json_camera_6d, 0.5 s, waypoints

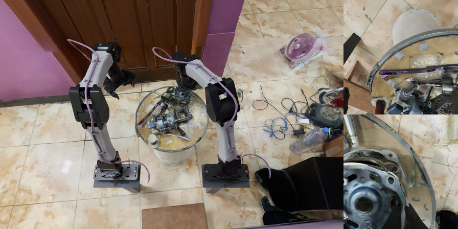R 89 -133 1040, 14 28 95, 94 -35 -4, 2. L -223 -111 959, 15 52 84, 69 -66 29, 89. Camera 968, -2 -45 -89
{"right": {"position": [0.089, -0.133, 1.040], "rotation": [-0.319, -0.897, 0.306, 0.938, -0.346, -0.036], "gripper": 0.002}, "left": {"position": [-0.223, -0.111, 0.959], "rotation": [-0.709, -0.538, 0.456, 0.689, -0.664, 0.289], "gripper": 0.089}}

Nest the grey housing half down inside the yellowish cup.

{"right": {"position": [0.096, -0.131, 1.048], "rotation": [-0.289, -0.910, 0.297, 0.957, -0.266, 0.114], "gripper": 0.000}, "left": {"position": [-0.223, -0.111, 0.959], "rotation": [-0.710, -0.537, 0.455, 0.688, -0.666, 0.289], "gripper": 0.090}}
